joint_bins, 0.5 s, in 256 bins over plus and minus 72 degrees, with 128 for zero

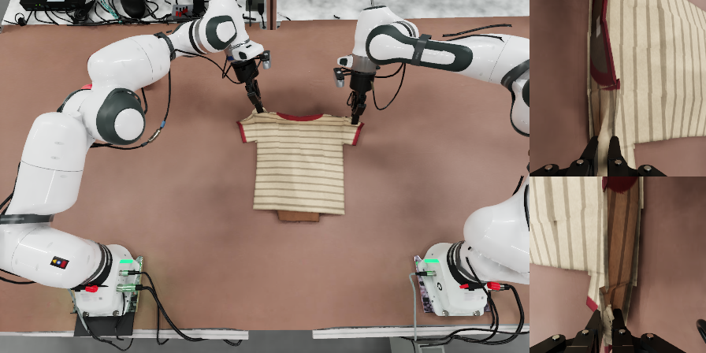R joints -28 72 70 -87 -43 87 -39, 491 -280 57, -56 3 -83, 83 -4 -56, 12. L joints -19 64 -23 -53 -11 95 57, 528 54 80, -54 -30 -79, -83 3 56, 12. Camera -94 19 1036, 36 2 -93, 0 -100 -2

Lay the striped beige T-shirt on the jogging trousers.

131 130 126 134 128 127 126 0 125 128 131 129 134 134 126 0
